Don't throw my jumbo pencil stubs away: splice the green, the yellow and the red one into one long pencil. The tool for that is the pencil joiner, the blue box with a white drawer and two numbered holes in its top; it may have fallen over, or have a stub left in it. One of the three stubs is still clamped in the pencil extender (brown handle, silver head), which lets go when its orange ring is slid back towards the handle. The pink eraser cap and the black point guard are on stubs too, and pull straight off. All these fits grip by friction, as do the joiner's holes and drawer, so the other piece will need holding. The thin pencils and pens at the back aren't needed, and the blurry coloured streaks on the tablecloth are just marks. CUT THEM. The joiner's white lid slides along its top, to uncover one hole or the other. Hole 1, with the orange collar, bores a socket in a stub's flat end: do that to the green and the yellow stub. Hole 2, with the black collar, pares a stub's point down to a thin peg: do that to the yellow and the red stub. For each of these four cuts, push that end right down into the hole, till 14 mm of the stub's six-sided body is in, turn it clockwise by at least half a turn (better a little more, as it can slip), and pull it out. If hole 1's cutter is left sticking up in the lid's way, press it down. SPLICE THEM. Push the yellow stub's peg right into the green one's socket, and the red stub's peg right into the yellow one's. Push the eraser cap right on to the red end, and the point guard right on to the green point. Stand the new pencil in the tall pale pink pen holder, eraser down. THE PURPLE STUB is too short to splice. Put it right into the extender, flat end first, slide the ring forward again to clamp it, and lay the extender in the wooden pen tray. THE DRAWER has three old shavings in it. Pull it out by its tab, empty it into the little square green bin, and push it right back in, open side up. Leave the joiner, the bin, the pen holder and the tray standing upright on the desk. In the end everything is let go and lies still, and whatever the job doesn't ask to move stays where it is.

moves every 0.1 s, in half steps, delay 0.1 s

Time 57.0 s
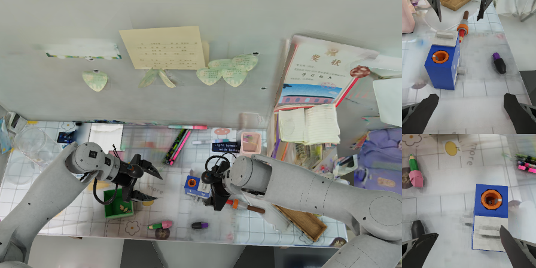C566 R501776321453588506515501599065e594684281 L467773323572569489487498401070e384710263

R487486493 L484494498
R484494491500496500500 L486494499500498503500
R479498485500494500500 L481492499500496503500
R475498480500490503500 L477490498502496504500
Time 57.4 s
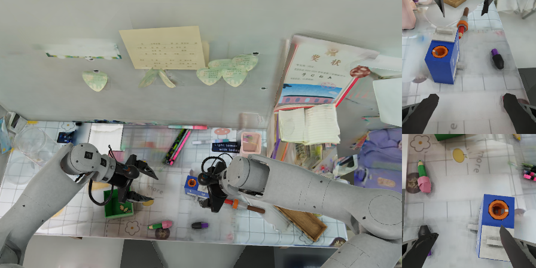C566 R497774319452587505512501599065e593683282 L464772323570570490488498401070e382708261

R477500481500490503500 L475492497501498506500
R475500480500492503500 L477492498
R474500478499492502500 L476492500502498504500
R480500483499492502500 L479490502
